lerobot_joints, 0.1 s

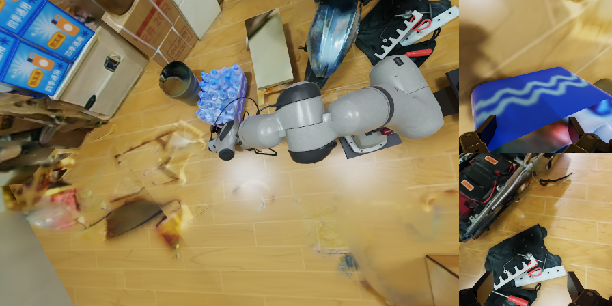R joints -4 -64 -8 -162 -1 127 -8, 348 -295 588, 50 2 -87, -2 -100 -3, 88. L joints 94 54 -19 -99 -50 156 -10, 218 897 134, 56 16 -81, 50 71 49, 88. Camera -68 629 1209, 11 24 -96, -29 -92 -27
{"right_j1.pos": -4.3, "right_j2.pos": -64.0, "right_j3.pos": -8.0, "right_j4.pos": -161.7, "right_j5.pos": -1.1, "right_j6.pos": 126.7, "right_j7.pos": -8.4, "right_grip.pos": 100, "left_j1.pos": 93.7, "left_j2.pos": 53.7, "left_j3.pos": -18.8, "left_j4.pos": -98.9, "left_j5.pos": -50.2, "left_j6.pos": 156.5, "left_j7.pos": -9.5, "left_grip.pos": 100}

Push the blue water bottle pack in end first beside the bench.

{"right_j1.pos": -4.3, "right_j2.pos": -64.0, "right_j3.pos": -8.0, "right_j4.pos": -161.7, "right_j5.pos": -1.1, "right_j6.pos": 126.7, "right_j7.pos": -8.4, "right_grip.pos": 100, "left_j1.pos": 91.5, "left_j2.pos": 51.8, "left_j3.pos": -19.4, "left_j4.pos": -101.7, "left_j5.pos": -51.1, "left_j6.pos": 157.0, "left_j7.pos": -13.0, "left_grip.pos": 100}
